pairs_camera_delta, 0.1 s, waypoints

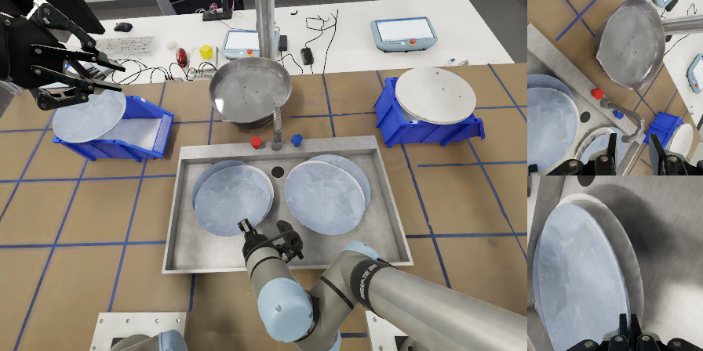R -44 151 601, -26 -18 95, 44 85 29, 5. L -245 -162 342, 54 -11 83, 45 -80 -40, 30. Camera 687, -6 -41 -91

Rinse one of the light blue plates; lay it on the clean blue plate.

R: position x=-1 y=+0 z=+0 rotation rx=+0.3 ry=+0.0 rz=-0.3 grip=-5 | L: position x=+0 y=+0 z=+0 rotation rx=+0.4 ry=-0.1 rz=-0.3 grip=+1
